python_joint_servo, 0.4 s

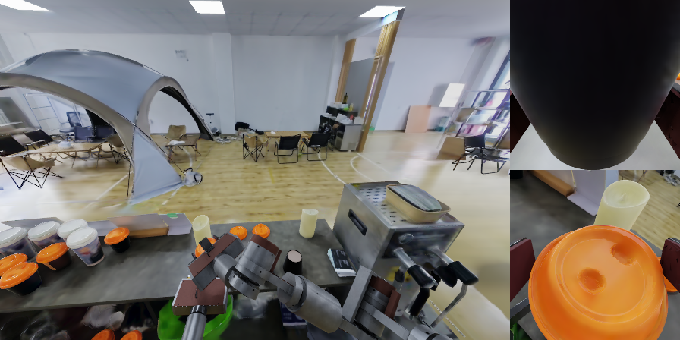R joints 149 -107 -145 -89 10 80 21, 469 170 172, 71 50 -49, 66 -71 24, 80. L joints -71 -94 146 -106 97 54 -76, 475 165 84, 100 3 -7, 3 -100 -1, 65. Torso joints 264. Base. Camera 49 1 678, 90 0 -44, 0 -100 0
right.servo_j([2.596, -1.863, -2.537, -1.561, 0.175, 1.399, 0.367])
right.gripper.move(0.080)
left.servo_j([-1.243, -1.645, 2.551, -1.857, 1.688, 0.947, -1.324])
left.gripper.move(0.065)
torso.move(0.264)
base.move(0.000, 0.000, 0.000)

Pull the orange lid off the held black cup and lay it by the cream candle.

right.servo_j([2.580, -1.877, -2.491, -1.564, 0.160, 1.405, 0.344])
right.gripper.move(0.067)
left.servo_j([-1.243, -1.645, 2.551, -1.857, 1.688, 0.948, -1.326])
left.gripper.move(0.063)
